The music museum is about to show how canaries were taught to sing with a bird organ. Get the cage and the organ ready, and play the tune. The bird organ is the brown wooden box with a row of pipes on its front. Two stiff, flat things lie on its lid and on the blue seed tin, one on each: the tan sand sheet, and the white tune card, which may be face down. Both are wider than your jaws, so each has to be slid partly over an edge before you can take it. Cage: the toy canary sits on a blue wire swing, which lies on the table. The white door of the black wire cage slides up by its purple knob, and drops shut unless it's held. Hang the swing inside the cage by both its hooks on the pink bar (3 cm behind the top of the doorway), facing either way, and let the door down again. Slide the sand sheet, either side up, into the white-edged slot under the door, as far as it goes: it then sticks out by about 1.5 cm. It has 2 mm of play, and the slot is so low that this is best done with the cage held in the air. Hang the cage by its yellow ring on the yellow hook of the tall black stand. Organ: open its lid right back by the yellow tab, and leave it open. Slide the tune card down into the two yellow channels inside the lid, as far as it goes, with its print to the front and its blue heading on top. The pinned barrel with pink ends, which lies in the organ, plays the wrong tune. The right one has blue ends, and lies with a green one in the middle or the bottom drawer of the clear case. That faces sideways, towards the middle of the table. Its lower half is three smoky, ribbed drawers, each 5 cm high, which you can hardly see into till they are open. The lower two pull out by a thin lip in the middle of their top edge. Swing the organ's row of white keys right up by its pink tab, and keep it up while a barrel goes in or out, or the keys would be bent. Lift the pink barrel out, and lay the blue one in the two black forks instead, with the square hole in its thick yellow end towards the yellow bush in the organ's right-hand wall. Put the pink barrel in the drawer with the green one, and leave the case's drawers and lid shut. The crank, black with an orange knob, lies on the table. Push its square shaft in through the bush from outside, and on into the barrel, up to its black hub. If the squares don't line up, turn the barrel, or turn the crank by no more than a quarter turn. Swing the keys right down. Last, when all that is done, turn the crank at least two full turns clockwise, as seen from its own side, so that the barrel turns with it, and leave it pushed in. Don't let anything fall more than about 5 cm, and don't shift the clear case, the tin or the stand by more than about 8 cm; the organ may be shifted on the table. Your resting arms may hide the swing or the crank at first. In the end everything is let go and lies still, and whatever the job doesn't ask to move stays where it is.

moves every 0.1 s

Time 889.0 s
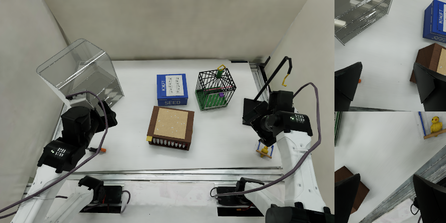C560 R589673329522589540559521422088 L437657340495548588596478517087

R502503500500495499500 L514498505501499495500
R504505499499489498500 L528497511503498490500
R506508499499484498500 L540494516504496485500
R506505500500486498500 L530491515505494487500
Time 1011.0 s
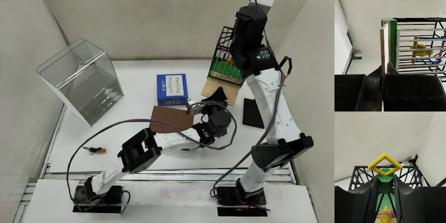C560 R571603398540511591592501460022 L555656369493497600500400497002

R501497501 L496502503
R501497501 L497502503
R501497501 L497502503
R501497501 L497502503
R501497501 L497502503
R501497501 L498502502
R501497501 L498502501
R501497501 L499502501
R501497500 L499502501
R501497500
R501497500
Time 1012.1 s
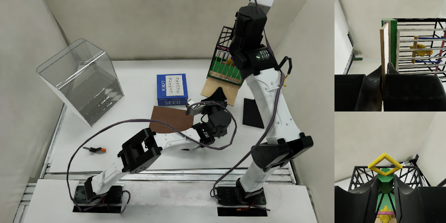C560 R571603398540511591592501460022 L554656369492497600500400497002

R501497500
R501497500 L500499506499500500498
R500497500 L500496510
R500497499 L500496510
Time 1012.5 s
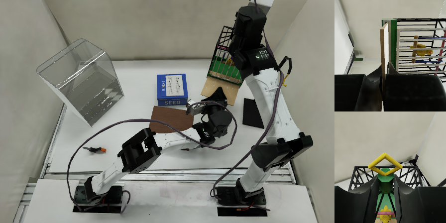C560 R572603399540510591591502459022 L554656370492498600501400498002

R500497499 L501496512498500500498
L502498512
L504499513
R500502498 L504501514498501498498
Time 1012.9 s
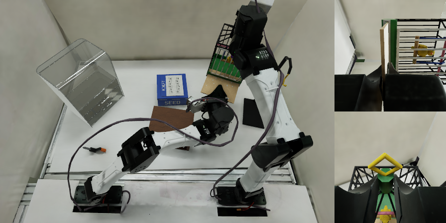C560 R571601399540508591591503459022 L554655372491500600504400500002

R500503498 L506502515498501498498
R500504497 L507503516499501497498
R500505497497500498490 L507506515500501497498
R500506497496500498490 L508509515500502496498
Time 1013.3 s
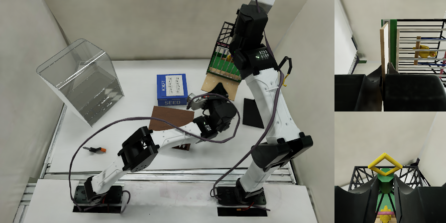C560 R572600399541506591591504459022 L554653373490502600506400502002

R500507497496500498490 L507510513501502496498
R500507497496499499490 L506510511501501496498
R500506498497499499490 L505509510501501496498
R500505498497499499490 L505508510501501497498
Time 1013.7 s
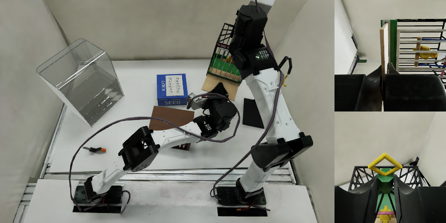C560 R572601399541508591591503459022 L555654374491502600505400503002

R500503498 L504507510501501497498
R500503498 L504507510501501497498
R500502499 L503506509501500497498
L501504507
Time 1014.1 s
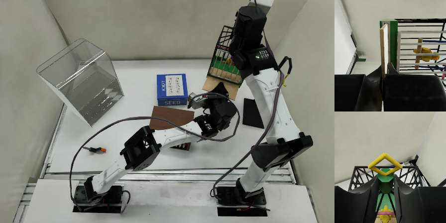C560 R571603399540510591591501459022 L556656376493502600503400502002

R500497499 L499502504
R501496500 L498501502
R501495500 L498500501
R501495500 L498500501
R501495500 L498500501
R501495500 L498500501
R501496500 L498500501
R501496500 L498500501
R501496500
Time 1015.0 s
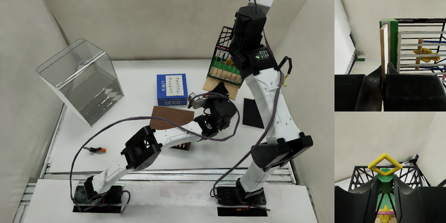C560 R571603399540511591592501460022 L557656376493502600502400502002

R501496500
R501496499 L500505502499500501516
R501496500 L501510503499500501516
R501496499 L501510502499500501514
R501496499 L502515501498500504500
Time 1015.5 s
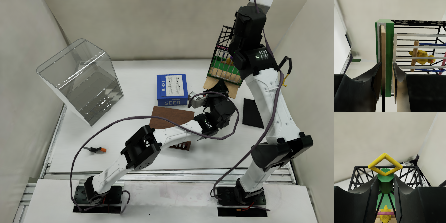C560 R571603399539510591592501460022 L556654377492500600498400500017

R501497499 L496504487498499502500
R501497499 L490492474499498500500
R501497499 L488493469
R501497499 L488494466497499503500
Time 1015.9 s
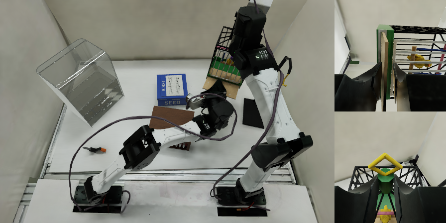C560 R571603399539511591592501460022 L553654376489500599495400500017

R501496499 L493494468497501503500
R501496499 L497499471497502505500
R501497500 L500503474497502506500
R501498501 L502507476496503508500
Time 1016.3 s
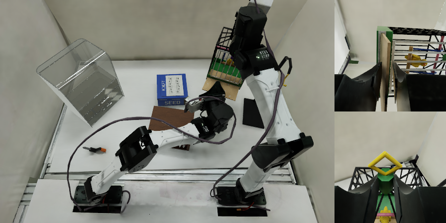C560 R571603398539510591592500460022 L551653373488501599494400500018

R501498501 L503509477496503509500
R501498501 L504512476496504510500
R500498501 L504513476496504511500
L504513478496504511500
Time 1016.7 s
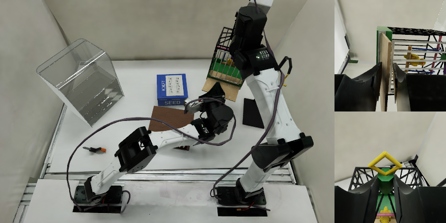C560 R571603398540510591592500460022 L551652371488501599493400500018

R500498501 L505514479496504511500
R500498501 L505514481495504511500
R499498501 L505514481495504511500
R499498501 L505514481495504511500
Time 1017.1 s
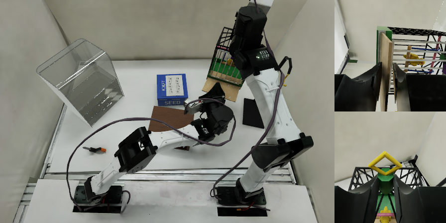C560 R571603398540510591592500460022 L551652371489501599492400500018

R499498501 L505514481495504512500
R499498501 L505514484496504511500
R499498501 L504514489496503510500
R499498501 L502515497497501509500
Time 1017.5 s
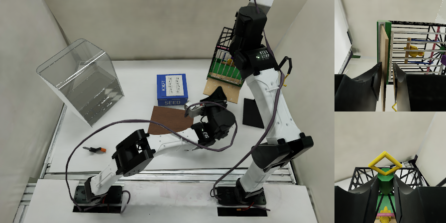C560 R572603398540510591591500460022 L552652365492502600496400502018

L500515502497500508500
L499512504498499506500
L499509503499500504500
L500507503
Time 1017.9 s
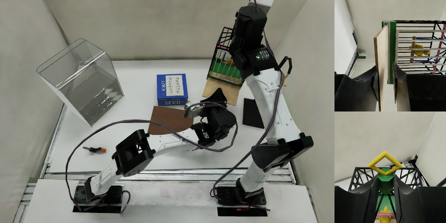C560 R571603398540510591591500460022 L552655365492504600501400504018

L501505501
L502502501
L502501501
L502501501
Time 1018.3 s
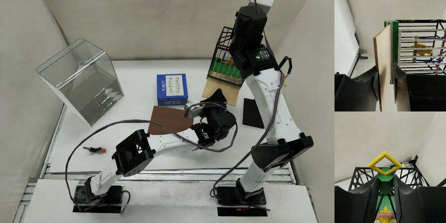C560 R571603398540510591591500460022 L552655365492504600503400504018

L502501501
L501501501
L501502501
L501503501
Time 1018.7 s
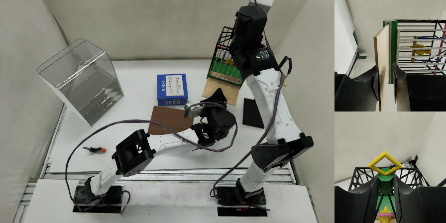C560 R571602398540510591591501460022 L552654365492503600501400503018

L501503501
L501504501
L500504501
L500504501
L499497499500500500482
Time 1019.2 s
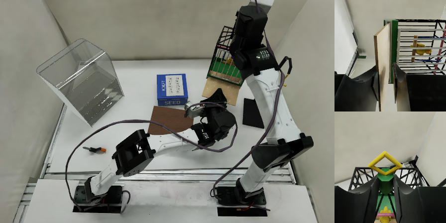C560 R571602398540509591591501460022 L552654365492503600501400503014

L498490498500500499482
L498490498500500499490
L498491499
L498491499
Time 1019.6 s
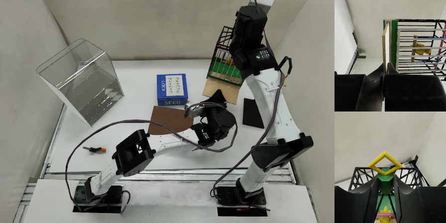C560 R571602398540510591591501460022 L552654365492503600501400503002

L498491499
L498491499
L499490498
L499488504501503499498
L499485510501505498498
L499485512502506498498
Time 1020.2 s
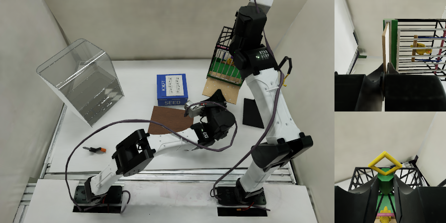C560 R571603399540510591591501460022 L552655366494503600502400504002

L499485512502507499498
L502494511500505500498
L505503510499504501498
L506506508
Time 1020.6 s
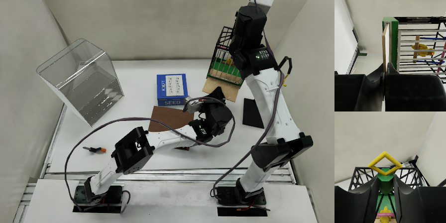C560 R571603399540510591591501460022 L553655369498504600503400504002

L506505510
L506506511499502501498
L507506513
L507506513
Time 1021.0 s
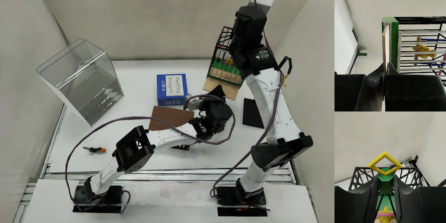C560 R571603399540510591591501460022 L554655372499504600503400504002

L507506514498501501498
L507506513
L506506511
L503503509
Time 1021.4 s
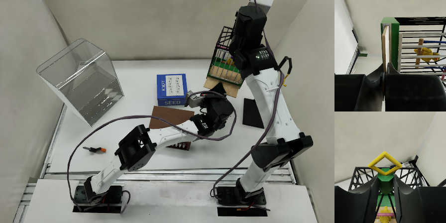C560 R571603399540510591591501460022 L555655375499505600504400505002

L500499507499499500498
L499499506
L499499505
L499500505
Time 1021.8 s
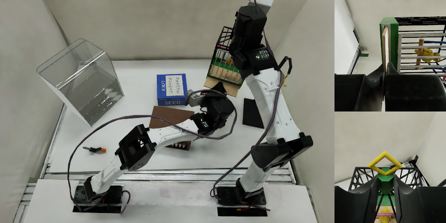C560 R571603399540510591591501460022 L555655375499506600505400506002

L499500505
L499500504
L499500504
L499500504
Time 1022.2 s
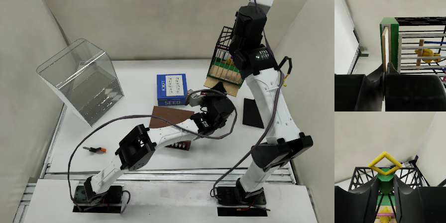C560 R571603399540510591591501460022 L555655376499506600505400506002

L499500503
L499499502
hold
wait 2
L500498501501500499532
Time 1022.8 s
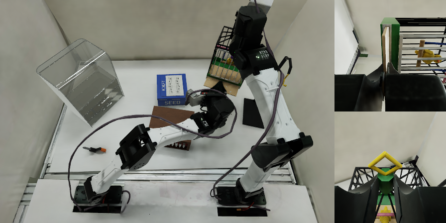C560 R571603399540510591591501460022 L555655376499506600504400506004

L500496502501500498532
L500496501501500498527
L501496500
L501496499
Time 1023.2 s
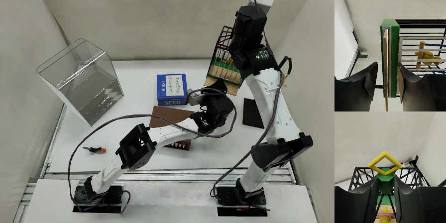C560 R571602399540510591591501460022 L555655377498506600504400506033

L501496499
L495484487501499496500
L489472476502499494500
L487474471502499495500
L484475468501499496500
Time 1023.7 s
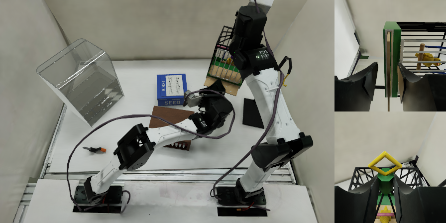C560 R571602399540510591591501460022 L552655375497507600504400507033

L490478471502500496500
L495486477501501497500
L497495483500501499500
L497500487500500501500
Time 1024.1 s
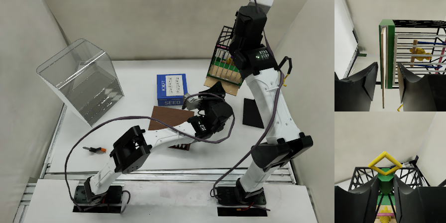C560 R571602399540510591591501460022 L552653371497506600502400506033

L498500487499501501500
L498501486499501502500
L499502485
L499503485499501503500
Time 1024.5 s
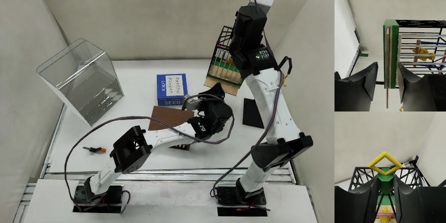C560 R571602399540510591591501460022 L552655371498507600503400507033

L499500486
L499497487
L498497488
L498497489
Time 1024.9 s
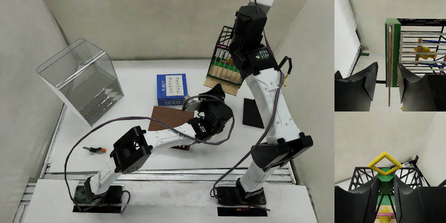C560 R571602399540510591591501460022 L552656370498507600503400507033

L498497489
L498495490
L497492492
L496490497
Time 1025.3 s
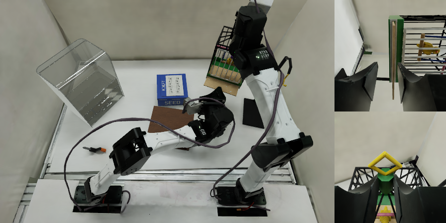C560 R571603399540510591591501460022 L552656367499508600505400508033

L496492500
L498498502
L500503502
L501505502
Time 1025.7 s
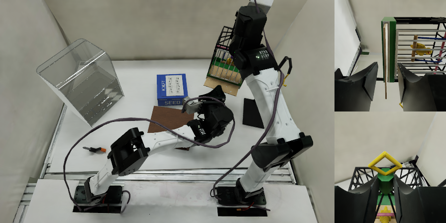C560 R571603399540510591591501460022 L551653367498507600504400507033

L501505502
L501505502
L501505501
L502504501
L502504500
L502504500
L502504500
L501505506500500500490
L501506512501499500490
L503506512500500500469
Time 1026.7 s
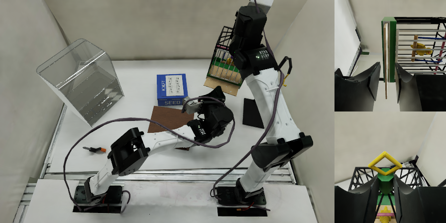C560 R571603399540510591591501460022 L551654367498507600504400507019

L506506511500501500475
L505502510500501499486
L504499508
L503499507
